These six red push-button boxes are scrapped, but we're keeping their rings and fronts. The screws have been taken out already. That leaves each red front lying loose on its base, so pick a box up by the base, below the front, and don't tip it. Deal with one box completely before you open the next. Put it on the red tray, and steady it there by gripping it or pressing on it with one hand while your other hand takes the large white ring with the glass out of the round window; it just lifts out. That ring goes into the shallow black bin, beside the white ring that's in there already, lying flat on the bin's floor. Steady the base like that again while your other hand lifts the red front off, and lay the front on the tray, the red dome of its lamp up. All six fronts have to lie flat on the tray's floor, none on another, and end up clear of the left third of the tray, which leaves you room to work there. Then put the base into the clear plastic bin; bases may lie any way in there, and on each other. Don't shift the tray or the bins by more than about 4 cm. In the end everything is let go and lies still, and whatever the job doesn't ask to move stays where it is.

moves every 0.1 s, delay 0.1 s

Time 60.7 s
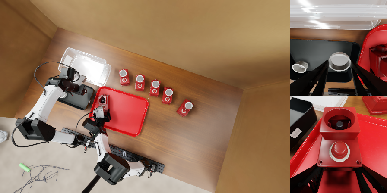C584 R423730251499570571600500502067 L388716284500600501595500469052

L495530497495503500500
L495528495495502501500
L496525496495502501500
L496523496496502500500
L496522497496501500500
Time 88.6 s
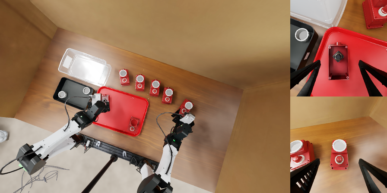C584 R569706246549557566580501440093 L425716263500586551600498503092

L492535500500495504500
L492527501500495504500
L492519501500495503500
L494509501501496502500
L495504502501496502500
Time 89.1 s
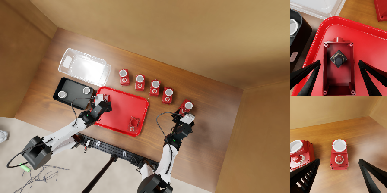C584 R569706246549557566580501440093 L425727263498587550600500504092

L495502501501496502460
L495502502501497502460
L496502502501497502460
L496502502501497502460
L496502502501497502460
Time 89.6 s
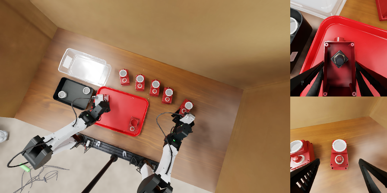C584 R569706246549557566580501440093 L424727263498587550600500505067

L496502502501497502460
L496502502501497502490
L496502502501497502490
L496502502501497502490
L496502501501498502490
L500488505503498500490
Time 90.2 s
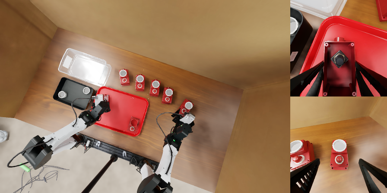C584 R569706246549557566580501440093 L424727263498587550600500505067

L504474509505498498490
L504460509505498498490
L506446510506499497490
L509449513508499494490
R501504500 L509448512508499494490
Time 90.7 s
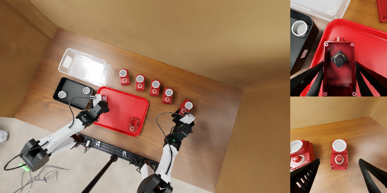C584 R569706246549557566580501440093 L423721263495587549600502506067

R501507500 L505448507505499496490
R500510500 L506449507505499496490
R500521500 L508443510507499494490
R500531500 L506441507507499495490
R499537499496500502500 L505444506506499495490
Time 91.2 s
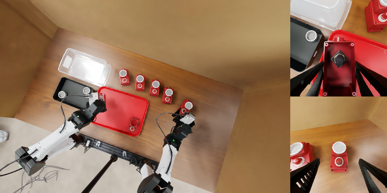C584 R570706247551553568580501439093 L423707263494587548600503507067

R498539497495500503500 L509446512505501495490
R498534498496499503500 L511450516502503496490
R498531499497499502500 L511458528502505495490
R498530499497499502500 L511469537501508493490
R498528498496500502500 L509479535500510494490
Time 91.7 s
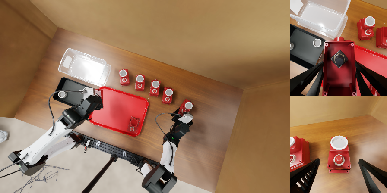C584 R570715247551554567580501439093 L424690269497586550600500508067

R498524498496500503500 L511484537500512493490
R498521498497499502500 L514486540500514492490
R498519499497499502500 L513488543500514492490
R498520498497499502500 L511489543500515492490
R498520498497499502500 L509488543500516492490
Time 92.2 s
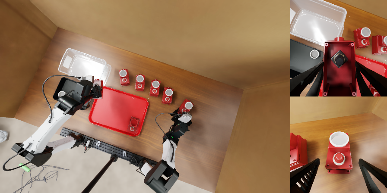C584 R570719247551554567580501439093 L423689286505588548600494500067

R498520498497499502500 L508487543501515491490
R498521498496499502500 L503487542501516491490
R498521498496499502500 L499487540501516490490
R498520498497499502500 L497487536501515491490
R498520498497499502500 L495488534501516491490
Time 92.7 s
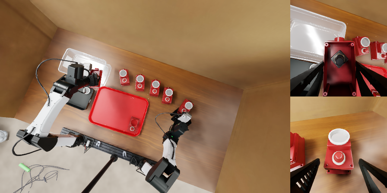C584 R571721247551554567580501439093 L419690304516588544599487491067

R497521498497499502500 L495487535501516491490
R497520498497499502500 L498487528502514491490
R497520498497499502500 L497490528503514491490
R497520498497499502500 L496492529502515491490
R497519498496499502500 L500491524503513492490
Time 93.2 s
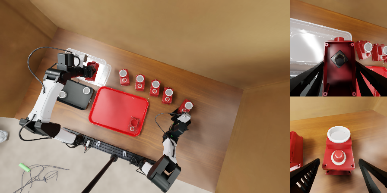C584 R571724247551554567579501439093 L412691316526588539596480481067

R497519498496499503500 L501504518502511493490
R497518498497499502500 L504514513502509493490
R497518498497499502500 L504521514501509494490
R497517498497499502500 L503530510501507495490
R497515498497499502500 L505537503500506495490
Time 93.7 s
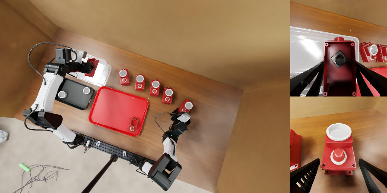C584 R571725247551554567579501439093 L408698324532587537594476475067

R497514498497499502500 L508537498499505496490
R497514498497499502500 L508533496499505496490
R497514498497499502500 L508528497499504496490
R497514498497499502500 L508522497500504496490
R497514498497499502500 L507518498500504496490
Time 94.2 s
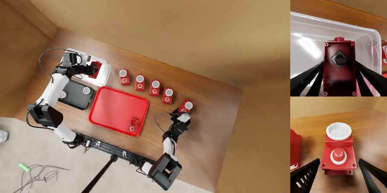C584 R571726247551555567579501439093 L407713324533587537593476473067

R498511499497499502500 L507514498499504496490
R498506500 L507511498499504496490
R499503500 L507506499500504496490
R499502501 L507505499501503496490
R499502501 L508505499501503496490
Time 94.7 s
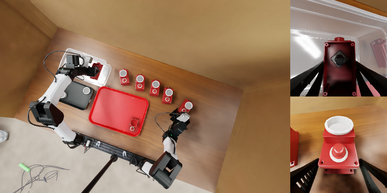C584 R570728247550557566580500439093 L407719324533587536593476473067

R499502500 L507507498500503496490
R499502500 L507507499500503496490
R499502501 L507506499500503496490
R499502501 L507504498499503496490
R499502500 L507501498499503496490
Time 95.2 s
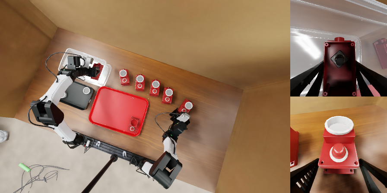C584 R570728247550557566580500439093 L408722324533587537593476473067

R499502501 L507499499500503496490
R499502501 L507499499500503496490
R499502501 L507499499500503496490
R499502501 L507499499500503496490
R499502500 L507499499500503496490
L506499500500503497490
L505499500500502498490
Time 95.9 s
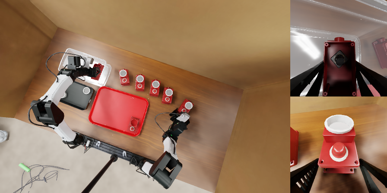C584 R570729246549557566580500440093 L408722324535586536592474472067

L503499501
L502498501
L502498501
L502498501
L502498501
L502498501
L502498501
L501498501
L501498501
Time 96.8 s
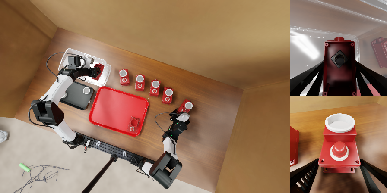C584 R570729246549558566580501440093 L409722324537586535592473471067

L501498501
L501498501
L500499501
L500498501
L500498501
L500499501
L500499501
R501499501501500499474 L500498501501501500514
R501499501501500499474 L500498501501500500512
R501499501501500499487 L500499501500500500510
R501498501
R501497501
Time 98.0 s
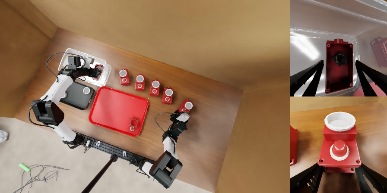C584 R570730246549558565580501440068 L409722324537586535591472470078

R501497501 L500499501
R501497501
R501497501
R501497501501500499460 L500493505502500500500
R501497501501500499460 L500487508
R505481506503500497460 L500477508504500500500
R509464511506500495460 L500470507506500500500
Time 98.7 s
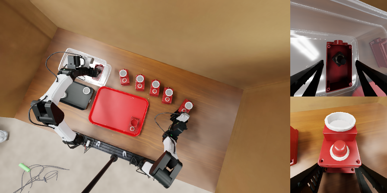C584 R570730246549558565580501440067 L409720325538585536591472470078

R508449510506500495460 L500470503504500500500
R507436509507500495490 L500466502504500500500
R508424510508501493490 L500459505506500500500
R508421510509501493490 L500456504506500500500
R507434508508501493490 L500457504507500500500
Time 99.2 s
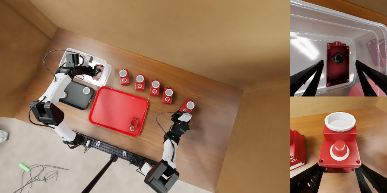C584 R570719247548560564580501440067 L409717324537586534591472471078

R501438510508501494490 L500454504508500500500
R495439511506502495490 L500453503507500500500
R493442511507503495490 L500455503507500500500
R484443519509501494490 L500455503507500500500
R475450522508499495490 L500455502507500500500
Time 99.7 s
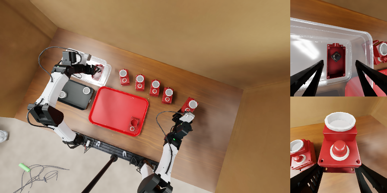C584 R568705248548559565580500440067 L409710325537586535591472471078

R471459521507498496490 L500456502507500500500
R468468520507498497490 L501455500507500500500
R467475518506498497490 L501455498507500500500
R463483517504498498490 L502455497507500500500
R474485510504500499490 L501460498507500500500
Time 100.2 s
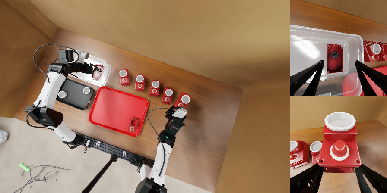C584 R554700255544558569584500447067 L409703324537586535591472471078

R475485513504500499490 L502462495506499500500
R473484517505500498490 L503463492505498501500
R466483524505498498490 L505462490505497502500
R476483519505499498490 L505465493506497502500
R477484518505500499490 L503470489504496504500
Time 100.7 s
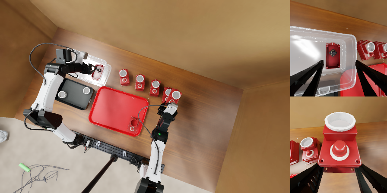C584 R541701261539558571588500453067 L410697322537586535591472470078

R473484518505500499490 L499477484501494505500
R464484521505499499490 L498481479499493506500
R460484515505498499490 L499483477499493506500
R460484507505498499490 L499484477498493506500
R460484502505499499490 L499484477499493506500
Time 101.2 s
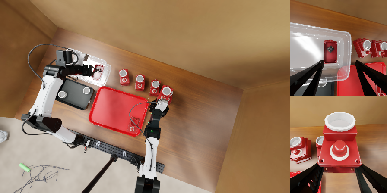C584 R526701267534558574591500459067 L412693316533588534593476473078

R474484499505501499490 L497486484500494505500
R474485495505501500490 L497486483500493505500
R470485491505500500490 L497487481500493505500
R462487489504499500490 L498486477500493506500
R458489488504498500490 L499485476500493506500
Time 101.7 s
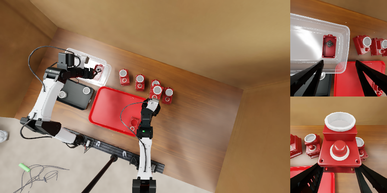C584 R512700267529558576593500464067 L414692311528591532595479478078

R460489488504499500490 L498485476500492506500
R463490488504499500490 L497487477499492506500
R464485490506500500490 L496488477499492506500
R464481492507500501490 L496488478500492506500
R463477494507500501490 L497487477500492507500
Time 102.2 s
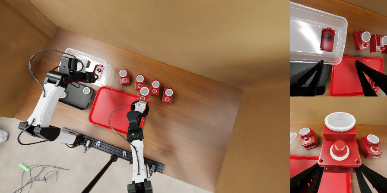C584 R493700265522557579596501473067 L416690303522593529597482483078

R463483493506500501490 L497487477500492507500
R463486495505500501490 L496487478500492506500
R462489496505500501490 L495488478500492506500
R475489499505502500490 L494490484501493505500
R474487500505502501490 L495490483501493505500
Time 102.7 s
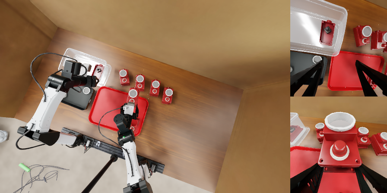C584 R476701261515558580598500481067 L418688296516595527598487488078

R470484500506501501490 L495490481501493506500
R460482499506499501490 L496489478500493507500
R457483498506499502490 L496488477501492507500
R457484498506499502490 L495488478501492506500
R458484498506500502490 L494489478501492506500
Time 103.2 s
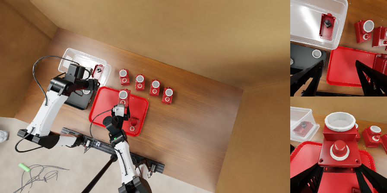C584 R461702258510559580599500488067 L420687290511597523599491492078

R458484497506500502490 L495491479501492506500
R458483497506500502490 L495493479501492507500
R459483497506500502490 L495495478501492507500
R458484497506499502490 L495497479501492506500
R458485496506499503490 L494498480500492506500
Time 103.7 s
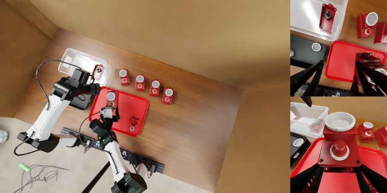C584 R443702255504559581600500496067 L421687282505598520600496497078

R458485496505499503490 L494499481500493506500
R472485498505501502490 L493498486501494505500
R473491500506501503490 L496501486500495503500
R471498500506501503490 L498503484498496501500
R466502499505499503490 L500505482497497500500
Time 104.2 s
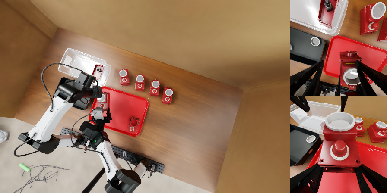C584 R429704253498559581600500502067 L423690277501599516600499501078

R474511498505500503490 L500510484496498500500
R484517500505502503490 L500514487496498501500
R493525501504503501490 L501517489495498501500
R499522498502504499490 L501514492496498501500
R506524495501504498490 L500517492495498501500
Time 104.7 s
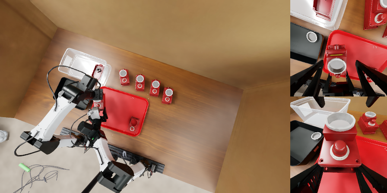C584 R420713254494558581600503505067 L423695274500600510600499501078

R509522494502503498490 L500520491495498502500
R509519494502503498490 L499519491495498502500
R509519494501503497490 L499517491495498502500
R507516496502503498490 L500515492496499502500
R506513497503503498490 L499514493496499502500
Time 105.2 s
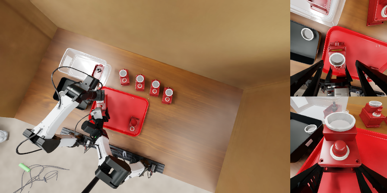C584 R421722253495559581600502505067 L424700272501600505600499502078

R506510496502503498490 L499512493497499502500
R507508496502503498490 L499512493497499502500
R506506497503503499490 L499513493496498502500
R506504497503503499490 L499512493497498502500
R507506496502503498490 L498510494497498502500
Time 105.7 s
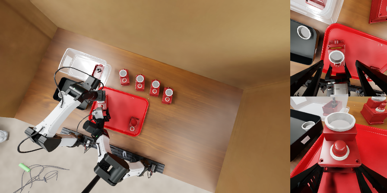C584 R421727253495559581600502505067 L424702271501600501600499502078

R507507496502503497490 L498508494498499502500
R507506496502503498490 L498507495
R507503496502503498490 L497507495
R507502496502503498490 L497507495499498502500
R507501496502503498490 L497506495499498502500
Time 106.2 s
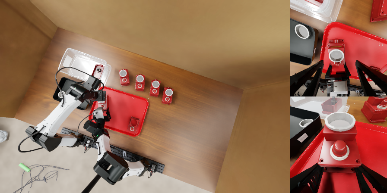C584 R421729253495559581600502505067 L425703271501600500600499502078

R507501496502503498490 L497506495499498502500
R507501496502503498490 L497505496
R507501496502503498490 L497505496
R507501496502503498490 L497505496
R505501496501503498490 L497505496
R503501497 L497505496
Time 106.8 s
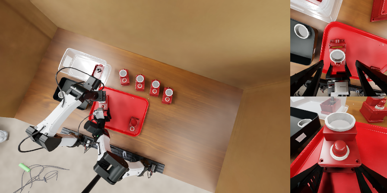C584 R422729252497558581600501503067 L425704270501600500600499502078

R501500498 L498503497
L499501498
hold
hold
hold
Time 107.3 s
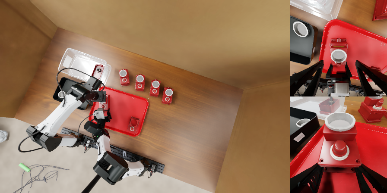C584 R423729252498558581600500502067 L425705270501600499600500503078

hold
hold
hold
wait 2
L499504499
R499499501 L499509497
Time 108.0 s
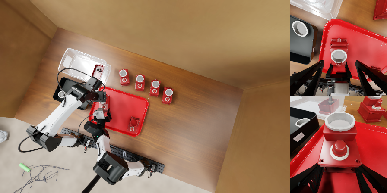C584 R423729252499558582600500501067 L425705269500600499600500503078

L499513496
L499512496
R499499501 L499510497
R499499501 L499507497501501500500
R499499501 L500505498
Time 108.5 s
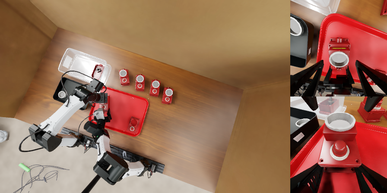C584 R423729252499558582600500501067 L425712267500600498600500503078

L500502500
R499500501 L500502500
R500502501 L500503500
R500503501 L499504499
R500503501 L500502500
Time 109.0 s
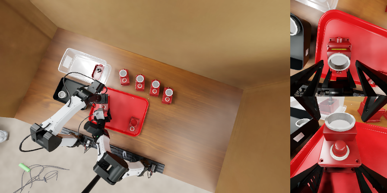C584 R423729252499558582600500501067 L425715267500600498600500503078

R500503501
R500504500 L500497501
R500503501 L500497501
R500503501 L499497501
R500503500 L500497502
R500503500 L500497502
R500503501 L500497502
R500503501 L500497502
R500503501 L500497502
R500503501 L500497502
R500503501 L499497502
R500503500 L499497502
R500503500 L500497501
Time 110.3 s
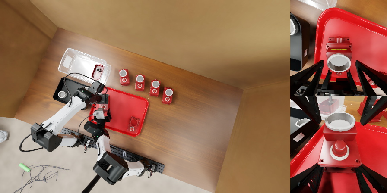C584 R423729252499558582600500501067 L425716266500600498600500502078

R500503500 L500497501
R500503500 L500497501
R500503500 L500497501
R500503499 L500497501
R500503499 L500497501
R500503499 L500497501
R500503499 L500497501
R500503499 L500497501
R500503499 L500497501
R501503499
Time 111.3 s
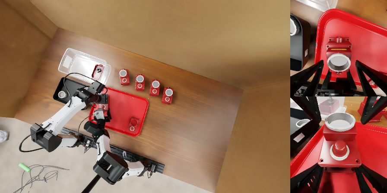C584 R423729252499557582600500501067 L425715266500600498600500502078

R501502499
R500503499
R500502499 L500500500500500500468
R500502499 L500499500500500500468
R500502499 L500499500500500500484
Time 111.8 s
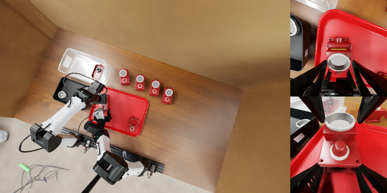C584 R423729252499557582600500501067 L425715266500600499600500502057

R500502499 L500500500500500500494
L502490504501500500495
R500501500500500500490 L503480507502500499495
L501466511503500498504
L498456513503500498500
L499466511503500498500
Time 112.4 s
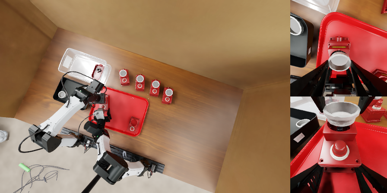C584 R423729252499557582600500501067 L425710267499600498600501502052

L488475515504502498500
L474481514503503499500
L463490514502505500500
L460497515503508499500
L460505511502510500500
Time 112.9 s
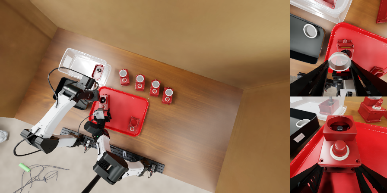C584 R422729252499557582600500501067 L416702271501600502600499503052

L459512508501511501500
L459512508501512501500
L463509508502511500500
L463508509503512500500
L462508510503512500500
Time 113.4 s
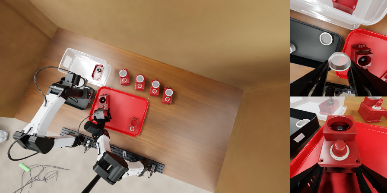C584 R422729252499557582600500501067 L400705276501600506600499496052

L466508508501511500500
L466512507500511499500
L466517508499512498500
L466520507498511498500
L467519510498512498500
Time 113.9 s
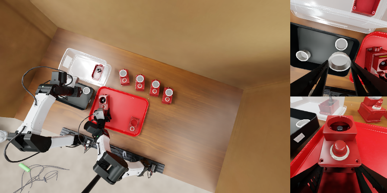C584 R422729252499557582600500501067 L383707281500599512599502488052

L468518513499512497500
L467514517501512497500
L465512519503512496500
L464511520504513496500
L464512519503513496500
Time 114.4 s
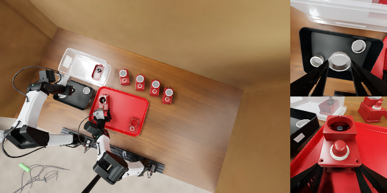C584 R422729252499557582600500501067 L367711285500599514598503480052

L465517518503513496500
L467520519503513496500
L471521516503512495500
L481517513502510495500
L491519509501507495500
